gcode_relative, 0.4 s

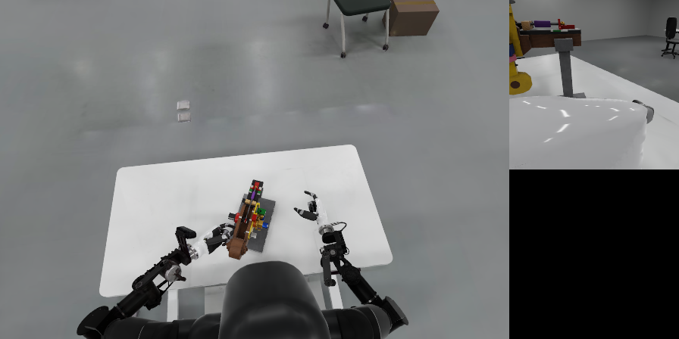R 458 -197 153, 56 82 -11, 82 -57 1, 75, tips -63 118 188, -70 206 193, -55 135 143, -77 133 138, -98 136 136. L 341 67 211, 6 -95 31, 87 -10 -48, 10, tips 23 139 189, 28 169 200, 30 137 150, 52 135 148, 72 138 148. Camera 2 -7 1229, 50 -1 -87, -6 -100 -2

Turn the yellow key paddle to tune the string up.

T1 G91 G1 X0.0 Y0.0 Z0.0 A0.0 B0.0 C0.0 S79.8
T2 G91 G1 X-2.2 Y-6.3 Z0.2 A0.0 B0.0 C0.0 S8.2
